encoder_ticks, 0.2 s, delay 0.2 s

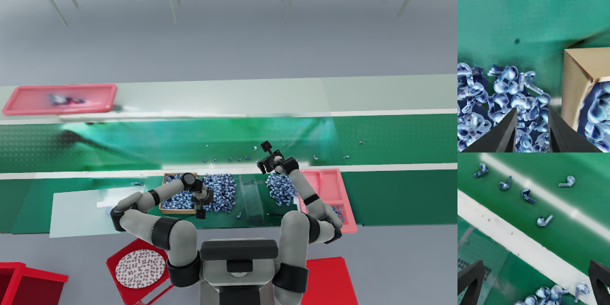R joints -13 39 -17 -115 29 61 -14, 527 -169 132, 52 33 -79, 55 -84 1, 88. L joints -48 53 -71 -106 -57 -39 -63, 340 157 68, 1 11 -99, 6 99 11, 25. Camera -118 13 1260, 53 0 -85, -3 -100 -2
1895,2497,1852,742,2381,2741,1891,88,1502,2650,1235,842,1404,1600,1332,25

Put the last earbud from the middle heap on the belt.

1895,2497,1852,742,2381,2741,1891,89,1522,2647,1229,845,1373,1608,1347,24
